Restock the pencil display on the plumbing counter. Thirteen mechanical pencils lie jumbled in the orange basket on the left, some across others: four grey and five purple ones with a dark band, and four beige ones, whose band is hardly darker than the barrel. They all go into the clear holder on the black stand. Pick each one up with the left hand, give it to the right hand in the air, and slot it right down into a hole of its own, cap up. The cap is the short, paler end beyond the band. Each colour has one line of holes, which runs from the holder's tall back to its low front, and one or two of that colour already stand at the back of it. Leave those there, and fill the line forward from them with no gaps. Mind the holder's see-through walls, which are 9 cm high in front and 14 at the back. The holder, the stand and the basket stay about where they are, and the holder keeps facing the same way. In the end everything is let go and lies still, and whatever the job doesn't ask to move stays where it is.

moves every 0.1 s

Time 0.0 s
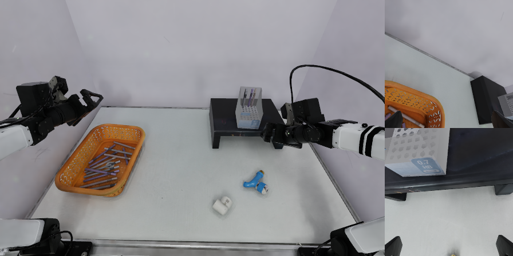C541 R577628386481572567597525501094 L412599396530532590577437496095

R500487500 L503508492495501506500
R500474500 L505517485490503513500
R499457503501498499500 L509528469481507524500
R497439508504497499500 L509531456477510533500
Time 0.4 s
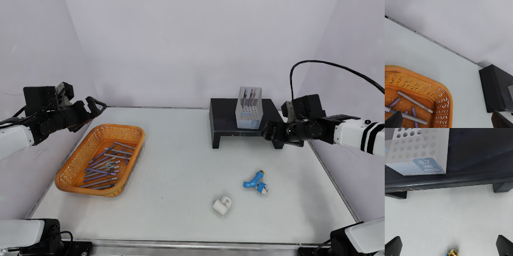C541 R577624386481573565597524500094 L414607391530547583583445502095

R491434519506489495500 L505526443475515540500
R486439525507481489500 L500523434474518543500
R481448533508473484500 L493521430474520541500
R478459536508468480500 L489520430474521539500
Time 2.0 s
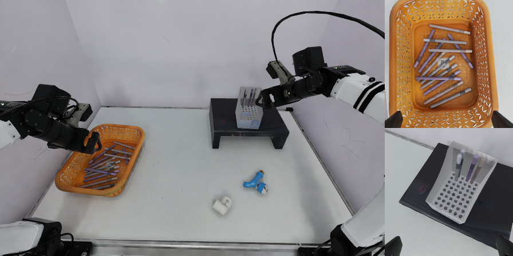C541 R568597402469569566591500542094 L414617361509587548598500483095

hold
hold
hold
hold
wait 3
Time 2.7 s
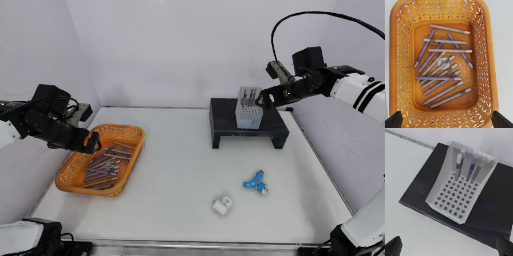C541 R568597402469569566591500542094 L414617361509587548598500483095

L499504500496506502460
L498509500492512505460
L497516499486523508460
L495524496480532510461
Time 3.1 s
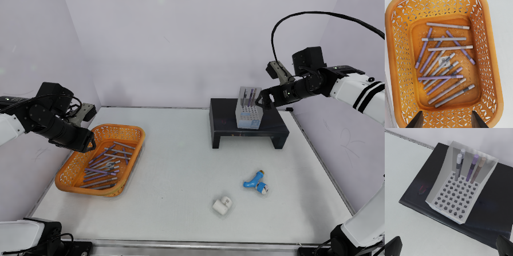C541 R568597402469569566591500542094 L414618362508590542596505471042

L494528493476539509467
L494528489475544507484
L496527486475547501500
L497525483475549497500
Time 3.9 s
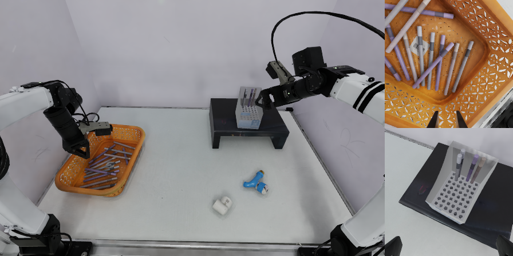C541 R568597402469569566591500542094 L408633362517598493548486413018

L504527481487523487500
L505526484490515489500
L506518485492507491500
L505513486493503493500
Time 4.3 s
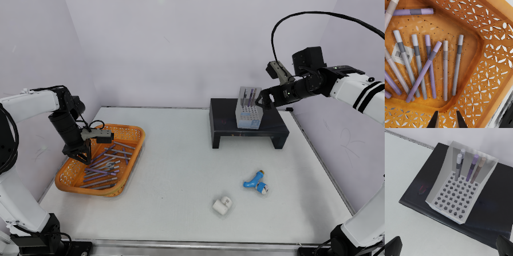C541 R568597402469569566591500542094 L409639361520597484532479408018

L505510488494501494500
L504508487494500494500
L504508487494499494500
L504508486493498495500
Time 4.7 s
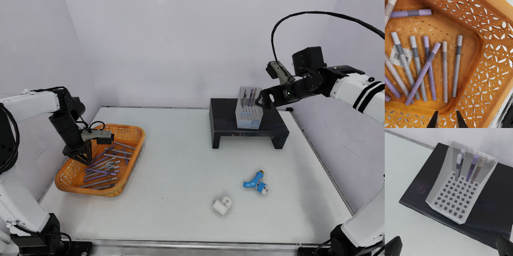C541 R568597402469569566591500542094 L409639361521597484530478407018

L504506488494498495500
L503503492496499497500
L502501495497500498500
L501500496
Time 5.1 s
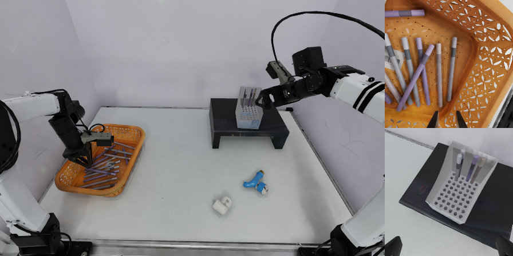C541 R568597402469569566591500542094 L410641359525595481531474409018

L500500496
L500499497
L500499498
hold
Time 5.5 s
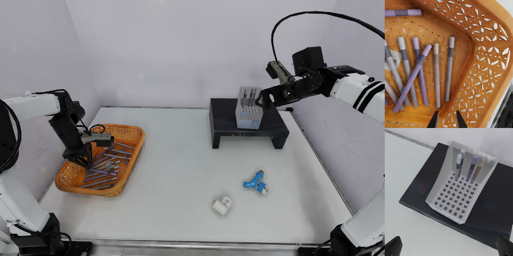C541 R568597402469569566591500542094 L410641358525595479530472409018

hold
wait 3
L499514500
L499528499
L499544498
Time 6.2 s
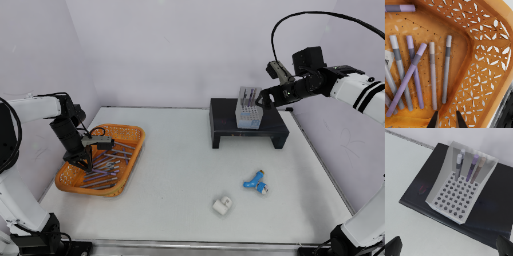C541 R568597402469569566591500542094 L410645355525594476530469410018

L499553501503499501500
L499545508505499501500
L499536513507499501500
L498526517508499501500
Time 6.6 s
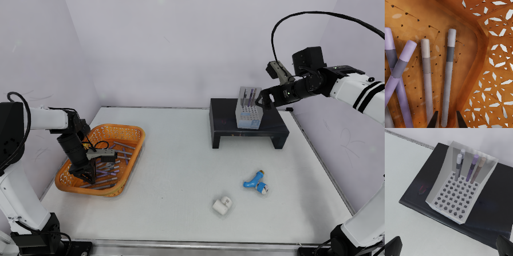C541 R568597402469569566591500542094 L410658353525593474530467411018

L499522514507499501500
L499520511506499501500
L499519509505499501500
L499515508504499501500
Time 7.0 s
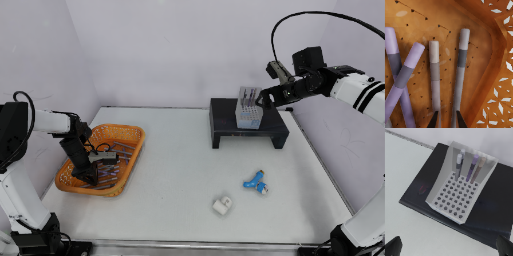C541 R568597402469569566591500542094 L410662354525594476530469410018

L499515507504499501500
L499515507504499501500
L499515507504499501500
L500515507504499501500
L500515507503499501500
L499515507503499501500
L499515507504499501500
L499515507504499501500
L499515507504499501500
L500515507503499501500
L500515507503499501500
L499515507504499501500
L499515507504499501500
L499515507503499501500
L499498507503499501500
L499481507503499501500
L499458507503499501500
L499435508504499501500
L499432508505499501500
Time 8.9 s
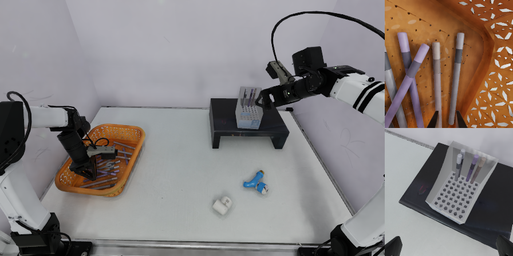C541 R568597402469569566591500542094 L410653357525594478530471409018

L500440502504499501500
L500464494
L500481492
L500489496
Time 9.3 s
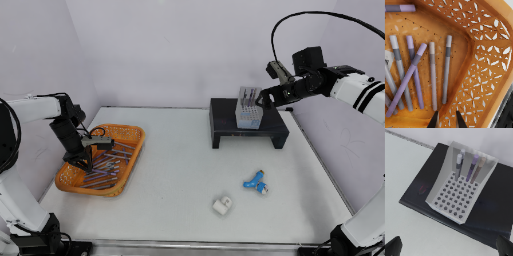C541 R568597402469569566591500542094 L410643356525594477530470410018

L499491501
L499491504503499501500
L499491504503499501500
L499492505504499501500
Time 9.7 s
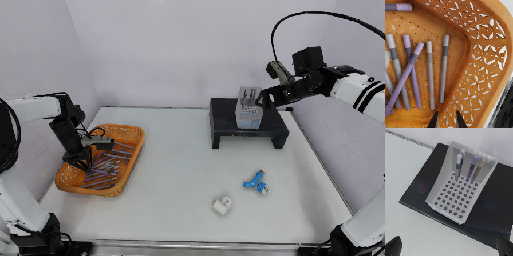C541 R568597402469569566591500542094 L410642355525594477530470410018

L499493504503499501500
L499496503
L499499502
hold
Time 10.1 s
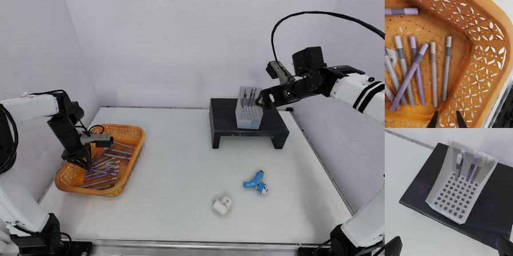C541 R568597402469569566591500542094 L410640356525595480531472409018

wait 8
L499516500
L499529500
L500546500
L499557500
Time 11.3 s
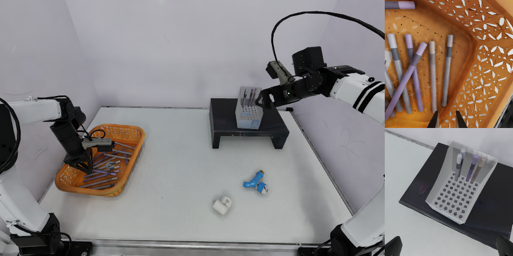C541 R568597402469569566591500542094 L410647355525594478531470410018

L499551503
L499541506504500500500
L499530508505500500500
L500525506504500500500
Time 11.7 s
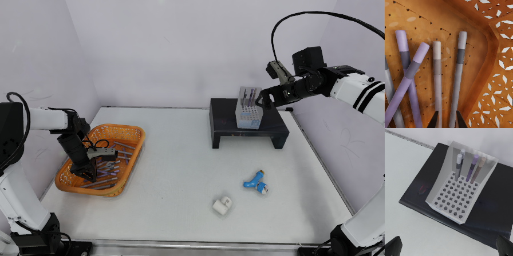C541 R568597402469569566591500542094 L410658356525594478531471410018

L500524504
L500523501
L500519500
L500516499
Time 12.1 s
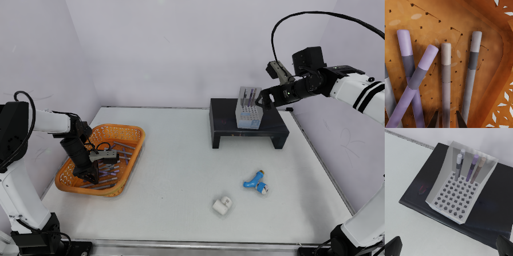C541 R568597402469569566591500542094 L410663357525595480531472409018

L501512499
L501510497
L501508496
L501508496
L501508496
L501508496
L501508496
L501507495
L501507495
L501507495
L501507495
L501507495
L501507495
L501504495
L501501495
L501502495
L501503496
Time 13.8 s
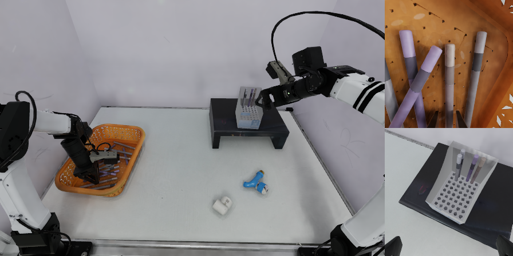C541 R568597402469569566591500542094 L409664357525595480531473409018

L501503496499500500483
L501503496499500500483
L501502496499500500492
L500501497499500500494
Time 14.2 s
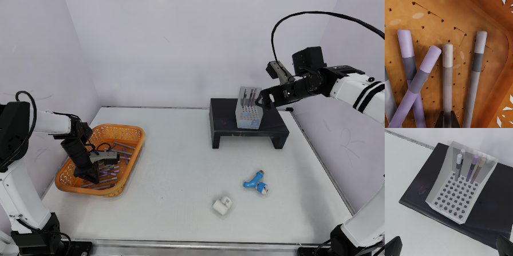C541 R568597402469569566591500542094 L410664357525595480532473409007

L500501497499500500494
L500501497499500500494
L500501497
L500501497
L501485499
L501468500
L501440506501499499494
L502412515504499498494
L502393518511496493494
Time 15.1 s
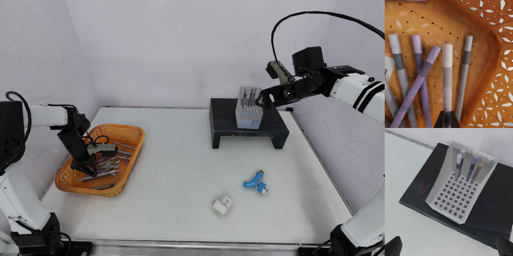C541 R568597402469569566591500542094 L409651360525595482532475409007

L504388507514493488494
L511397500514491485494
L518404503516491485494
R500487499 L536422524520492491494
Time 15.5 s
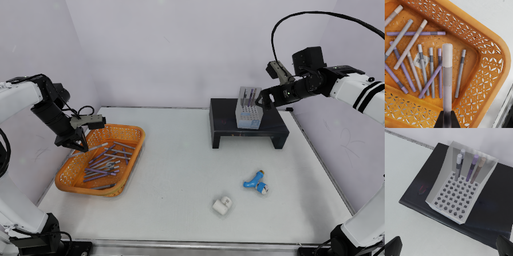C541 R568597402469569566591500542094 L409624365533594502539488409007

R499474499 L549437542523490497494
R487469493499497504460 L567453552526488499494
R475474485498494507460 L577460561531486498494
R455495472494489511468 L580464560534481493494
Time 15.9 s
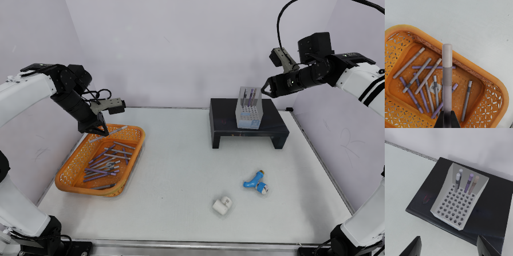C541 R567587403468565569591501542056 L427615373533593516542501409007

R434507461492483516492 L582462559538477487494
R419508453493479520495 L587465546537476477494
R414505449494478524500 L592464536536477470494
R411496450498478527500 L594462522534478459494
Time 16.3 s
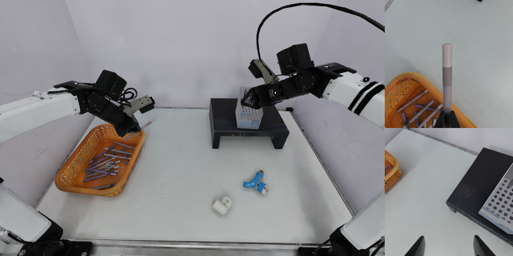C541 R543593390445564554579519558048 L456617381537582544557517420007

R410489452500478529500 L597456512532479451494
R412488458500479528500 L590452502529482447494
R415486463500480527500 L584444498527484444494
R426487480501485522500 L566439501524486450494
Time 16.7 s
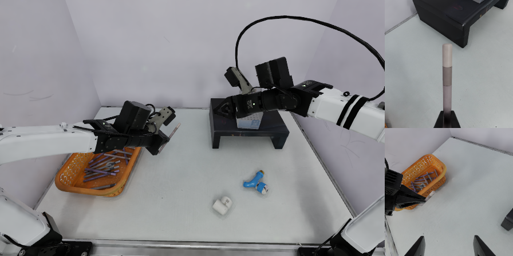C541 R518591377423549540560536571048 L481622375555558560570507429007

R433496495500489517500 L551437503520488455494
R442506512499494510500 L532441510516491466494
R447505522499496506500 L517450512513493476494
R456495521501498506500 L508459512510494484494
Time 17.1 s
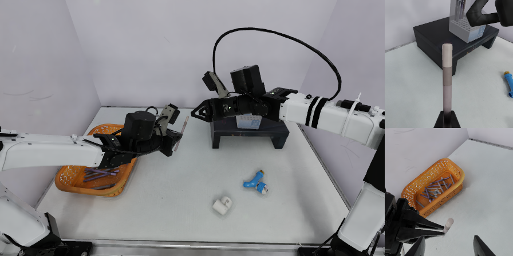C541 R502596379417545533553543573048 L491616374562539568575496434007

R464489517503498505500 L506465508509496488494
R479490507503499504500 L506469506508497490494
R487491503502499503500 L506472505507498491494
R493494499 L505475505506499493494
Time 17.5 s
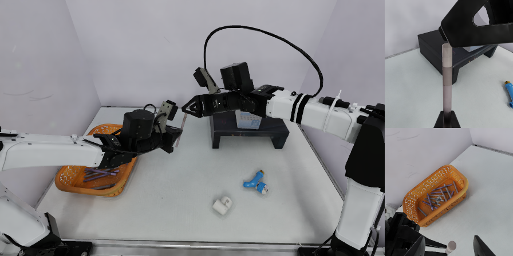C541 R495595384416542533551543575048 L491612376562533571577494436007

R495494499 L504479504505499494494
R495495499502500502484 L504483502504500496494
R495496499502500502484 L503487501503500497494
R495496499502500501490 L503490500
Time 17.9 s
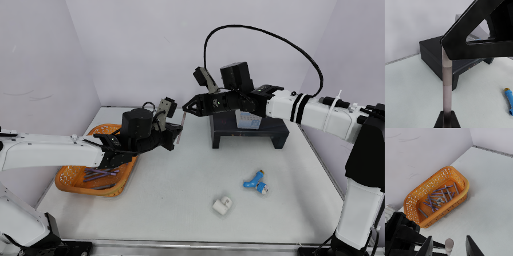C541 R494594384415541533550543575033 L491609377562528573577493437007

R496498499 L502492500
L502494500
L501497500
hold
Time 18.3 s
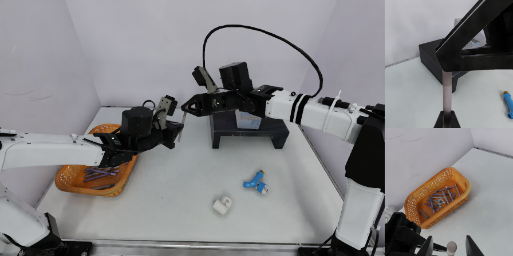C541 R493593383415540533550543575033 L492607377563526573577493437007

hold
hold
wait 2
R501500500500499500468
R501500500500499500468
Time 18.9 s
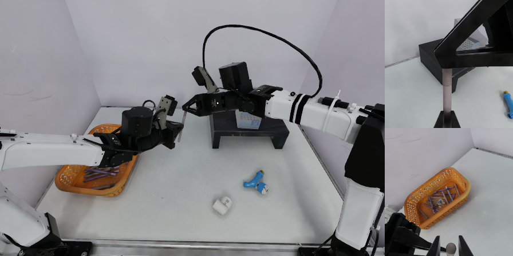C541 R493593384415540534550543575013 L492607377563526573577493437007

R501500500500500500482
R501500500500499500494
R501500500500499500494
R501500500500499500494
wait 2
L499501499499501501520
L500501499499501501520
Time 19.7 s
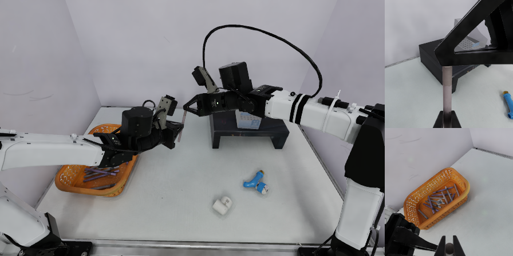C541 R493593384415540534550543575007 L492607377563527573577493437017

L499501499500501501517
hold
hold
hold
L491494490
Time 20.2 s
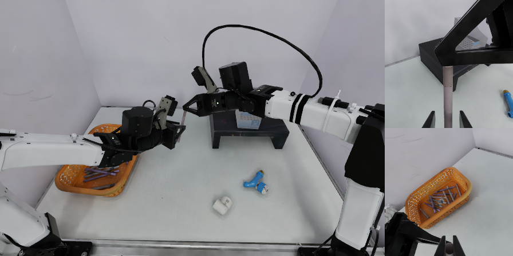C541 R493593383414540532549543576007 L492607377563527573577493437026

L482488480
R516496504502502498494 L468495481499500508496
R531491507505503497494 L458511486496501516500
R558482512510505494494 L448542504491501532500
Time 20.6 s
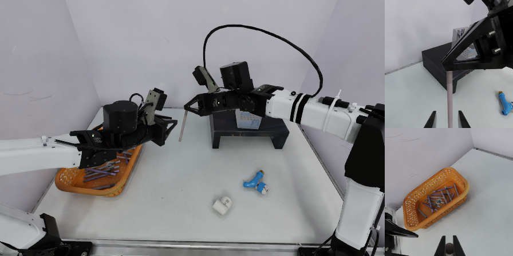C541 R496593385415541534550541576007 L484597372563525573576496435023

R581472514513507492494 L440570519487502545500
R596462512516507490494 L428585524482504553500
R598458509518506490494 L423581518478509555500
R594466505517504488494 L417575502473515552500
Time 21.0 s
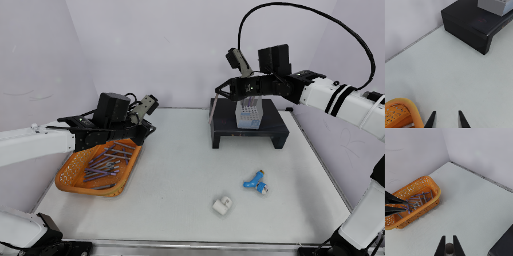C541 R523580394422538550561524576007 L463614381544558569573521435023

R591477504515503487494 L413571488467519548500
R585486509512503487494 L410562467461523541500
R581487513511502488494 L410554452456525534500
R565489527509500491494 L417539435452528522500
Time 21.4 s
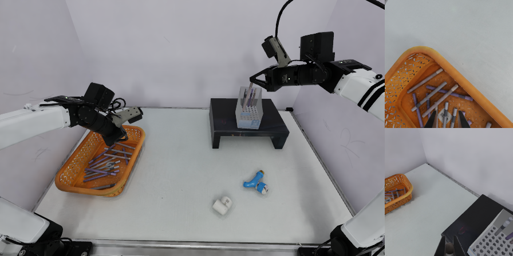C541 R552574401431539561568506573007 L435626379523588543555525420023

R550490539508498493494 L424526423449528513500
R531504550504496496494 L442515419451526503500
R519525556498495497494 L457508419454524496500
R511540550494496498494 L474517427456521491500
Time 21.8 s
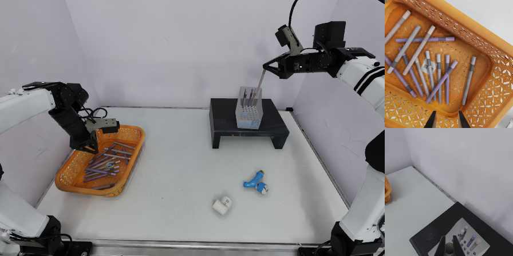C541 R564572419433536564568497573007 L415629364519598504538497407023

R506540542495497499494 L483526437458518489500
R504536531497497500494 L492533453464513490500
R503529526 L498533465471509492500
R505521519 L502522473479506494500
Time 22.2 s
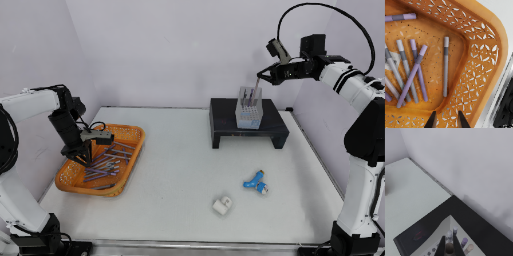C541 R565586430432541561567501574007 L411638357523595478525472407023

R507516514503499501494 L503513475484503495500
R507511507503499501494 L503507477486501496500
R506512503 L503505477487500496500
R505516501 L503505477487499496500
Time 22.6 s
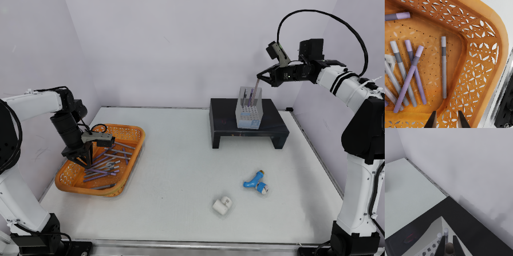C541 R566589433432539562567498575007 L411639356523594475522470407023

R504516499 L503505477487499496500
R504512498 L502505479487499497500
R503509498 L501503484490499498500
R503506498 L501501491494499499500
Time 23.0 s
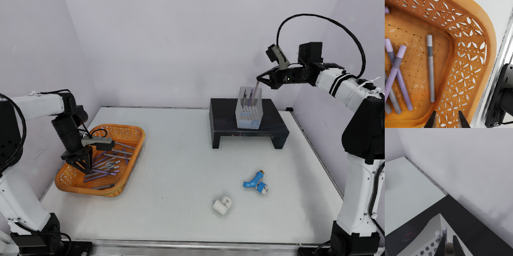C541 R567591434432539562566498575007 L411640352526590466522460411023

R502505497 L500499495
R502506497 L500499498
R502506497
R502505497
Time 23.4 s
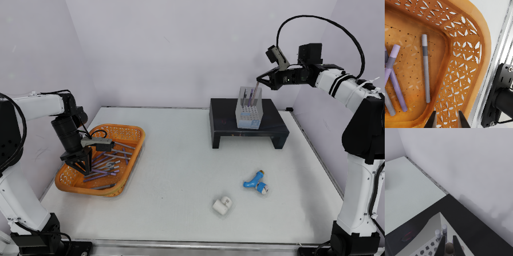C541 R567592434431539561566499575007 L411640350526590464522458412023

R502502497
R501498498
R500496498
R499495498
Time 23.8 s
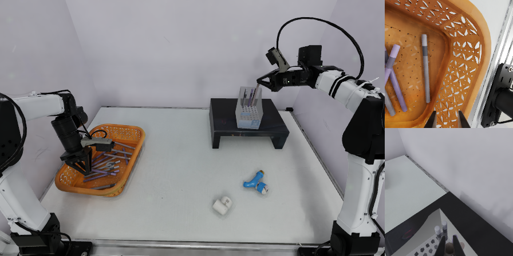C541 R567594433431539561566500575007 L411640350526590464522458412023

R499495498
R500495498
R500495498
R500495498
R500495498
R500495499
R500496499
hold
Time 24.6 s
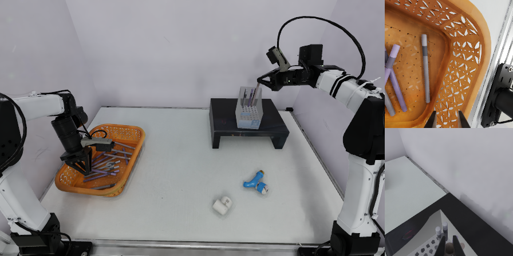C541 R567592433431539561566499575007 L411640350526590464522458412023

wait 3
R501502500500502500494
R503505500
R503505500
R503503502
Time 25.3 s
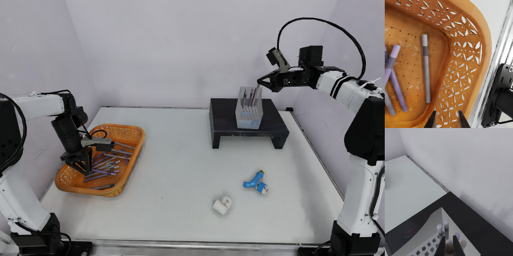C541 R567593432431539561566499575007 L411640351526590464522458412023

R503501503
R503501503
R503501503
R503501503
R503501502
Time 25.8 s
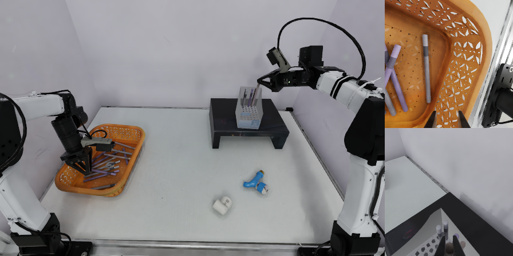C541 R567593433431538561566499575007 L411640351526590464522459412023

R502502502
R502502502
R501502501
hold
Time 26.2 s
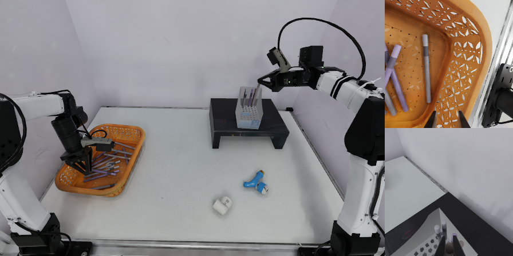C541 R568593433432538562567499574007 L411640351526590465522459412023

hold
hold
hold
hold
R500505501499500500494 L500514500
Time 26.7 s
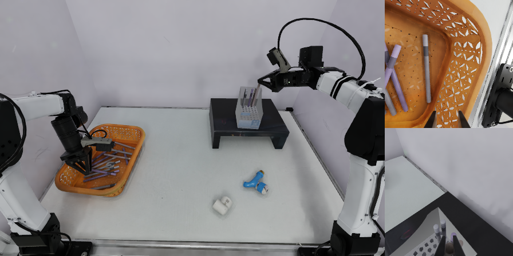C541 R568593433432539562567499574007 L411640351526590465522459412023

R500510503498500500494 L500527500
R500514504 L500543500
R500517505496500500494 L500551503
R500520506496500500494 L500548506
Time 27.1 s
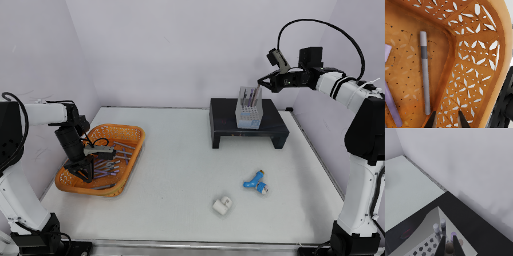C541 R568594433432539562567499574007 L411648348526590464522458412023

R500522507495500500494 L500541508
R500521507495500500494 L500531509
R500521507495500500494 L500526507
R500521507495500500494 L500524504
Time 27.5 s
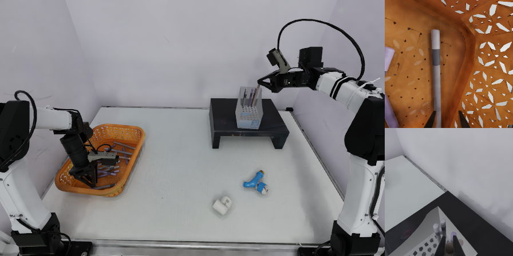C541 R568594433432539562567499574007 L411658350526590466522460411023

R500521507495500500494 L500523502
R500521507495500500494 L500520501
R500519506496500500494 L501517501
R500511503 L501513500
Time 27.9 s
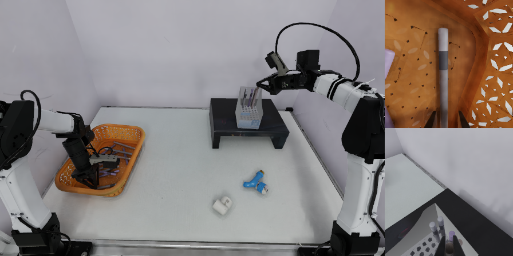C541 R568598435432540561567501574007 L411662350526591467522461411023

R500507501 L501510500
R500506501 L501508499
R500506501 L501507498
R500506500 L501507497
